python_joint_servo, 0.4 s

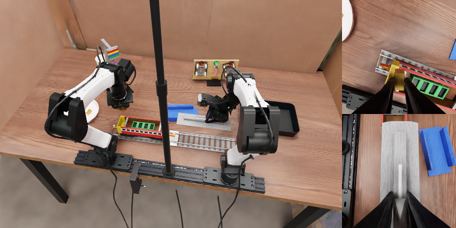R joints 8 70 55 -72 -30 -83, 187 -141 153, 1 49 -87, 100 1 1, 18. L joints -12 62 52 -69 -7 -31, 195 231 144, 20 7 -98, 35 -94 0, 14. Camera -472 -96 919, 65 11 -75, 17 -99 0
right.servo_j([0.147, 1.227, 0.954, -1.253, -0.522, -1.441])
right.gripper.move(0.018)
left.servo_j([-0.213, 1.089, 0.908, -1.205, -0.114, -0.550])
left.gripper.move(0.014)

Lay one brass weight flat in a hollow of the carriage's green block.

right.gripper.move(0.014)
left.servo_j([-0.499, 1.062, 0.890, -1.231, -0.130, -0.644])
left.gripper.move(0.010)
